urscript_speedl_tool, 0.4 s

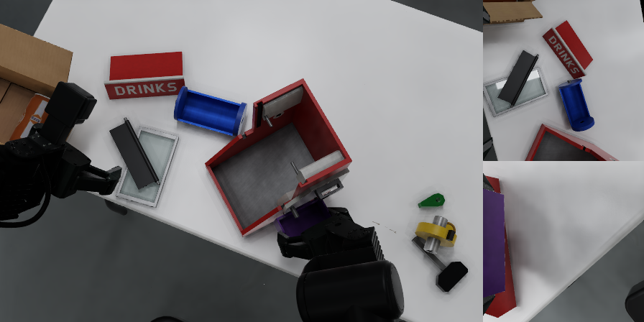R 112 1020 148, -33 86 38, -88 -14 -46, 92. L -230 854 237, 28 87 41, 83 0 -56, 107. Camera 1075, 0 97 25, 100 0 0

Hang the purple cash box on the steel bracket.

speedl(in_tool([0.004, -0.003, 0.008, 0.22, -0.01, -0.13]), a=5) # right
rq_move(61) # right
speedl(in_tool([0.000, 0.000, 0.000, 0.00, 0.00, 0.00]), a=5) # left
rq_move(0) # left
